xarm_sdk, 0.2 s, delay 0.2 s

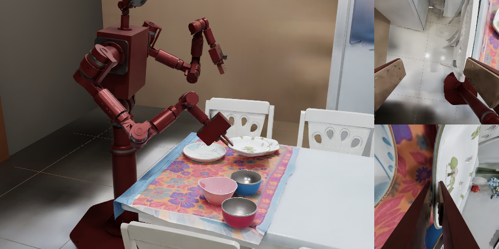R 574 -192 93, 71 9 -70, 70 9 71, 5. L 465 411 292, 39 -1 -92, -2 -100 1, 74. Base. Head -31 53. Camera 739 -2042 863, -18 92 -34, 98 19 0
right.set_servo_cartesian([573.6, -191.5, 93.4, 134.5, 0.3, 97.2])
right.set_gripper_position(60)
left.set_servo_cartesian([465.4, 411.0, 291.9, 179.5, -23.1, -0.8])
left.set_gripper_position(849)
base.move(0.0, 0.0, 0.0)
head.move(-30.6, 52.7)

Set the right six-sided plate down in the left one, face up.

right.set_servo_cartesian([602.7, -97.4, 99.0, 136.5, 0.8, 98.1])
right.set_gripper_position(0)
head.move(-30.5, 52.7)
